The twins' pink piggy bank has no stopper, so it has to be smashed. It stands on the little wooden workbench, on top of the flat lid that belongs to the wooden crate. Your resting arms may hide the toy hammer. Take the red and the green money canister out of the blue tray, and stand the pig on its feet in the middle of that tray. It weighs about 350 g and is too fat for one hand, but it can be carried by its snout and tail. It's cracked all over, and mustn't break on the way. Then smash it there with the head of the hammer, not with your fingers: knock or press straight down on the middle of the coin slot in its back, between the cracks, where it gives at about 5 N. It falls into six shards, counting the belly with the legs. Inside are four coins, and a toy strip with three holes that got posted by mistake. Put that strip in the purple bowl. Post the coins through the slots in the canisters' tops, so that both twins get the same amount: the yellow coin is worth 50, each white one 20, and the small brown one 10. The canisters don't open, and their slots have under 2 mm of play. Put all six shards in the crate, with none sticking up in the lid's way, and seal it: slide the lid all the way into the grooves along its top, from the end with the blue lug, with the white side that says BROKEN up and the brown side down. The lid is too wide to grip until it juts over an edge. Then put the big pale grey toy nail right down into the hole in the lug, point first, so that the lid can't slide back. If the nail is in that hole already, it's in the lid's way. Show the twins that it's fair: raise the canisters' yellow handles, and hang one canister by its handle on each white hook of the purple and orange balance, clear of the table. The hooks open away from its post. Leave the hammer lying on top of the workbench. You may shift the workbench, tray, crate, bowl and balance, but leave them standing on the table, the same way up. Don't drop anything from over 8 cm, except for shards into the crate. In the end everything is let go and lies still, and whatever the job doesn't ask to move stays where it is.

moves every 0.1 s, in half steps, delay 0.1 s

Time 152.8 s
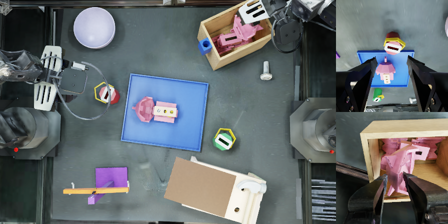C586 R557681335497600500409498459023 L430668284521598498513500599046

R501530502
R501520502
R500514503
R501514502
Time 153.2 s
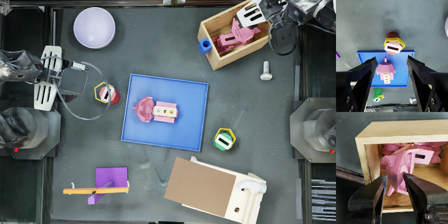C586 R557686335497600500409498459023 L430668284521598498513500599046

R501516502
R500514503
R501514502
R501514502
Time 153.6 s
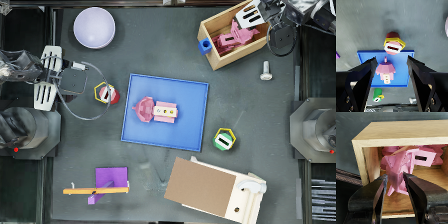C586 R557689335497600500409498459022 L430668284521598498513500599046

R498510501
hold
hold
hold
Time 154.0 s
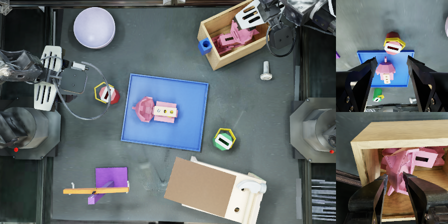C586 R557690336497600501409498459022 L430668284521598498513500599046

hold
R500502500500500500514
R502502499499500498508
R502500499499500498506
R504500502
R504500502
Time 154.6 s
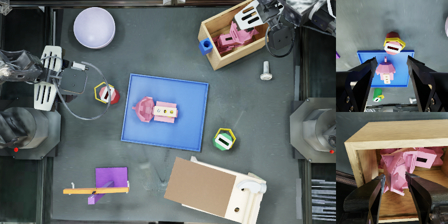C586 R556690335497600501409498459029 L430668284521598498513500599046

R504500502
R501470504503500500500
R498438507504500502500
R488406501505500503500
R476386496507502505500
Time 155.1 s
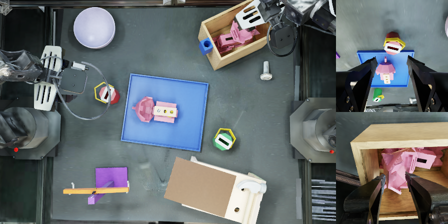C586 R557687335499600499409499459029 L430668284521598498513500599046

R456416476507504505500
R432450459507504505500
R422472452505502506500
R422480449505504506500
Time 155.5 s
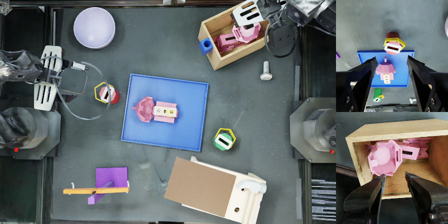C586 R553677332499600500407499463029 L430668284521598498513500599046

R423484451505506506500
R423488451503506508500
R419488449503504508506
R419486449505506509506
